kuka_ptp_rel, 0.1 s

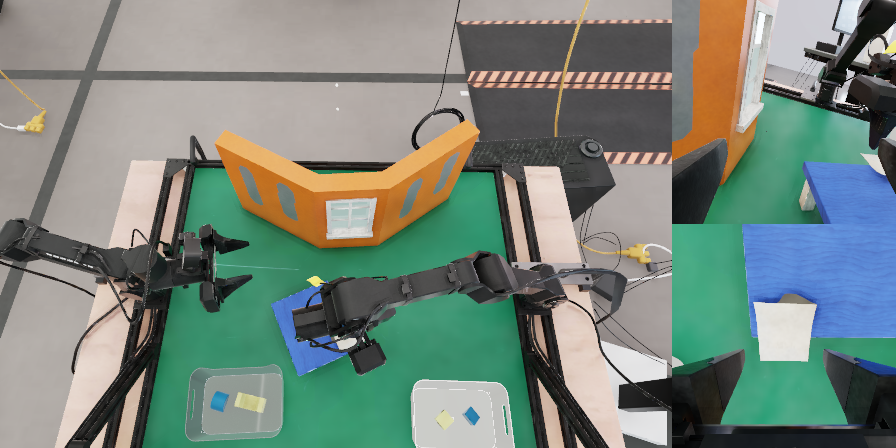R joints 15 137 132 -88 0 169, -109 -20 113, 2 -3 -100, 90 43 0, 67. L joints -11 20 0 16 -24 -13, 19 204 183, 22 -98 -3, -95 -22 22, 80. Camera -286 3 1023, 42 1 -91, 2 -100 -1

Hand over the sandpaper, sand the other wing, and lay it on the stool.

R: PTP_REL {A1 -0.39, A2 -3.72, A3 -5.39, A4 4.46, A5 -0.66, A6 -2.93}
R: GRIP(67.7)
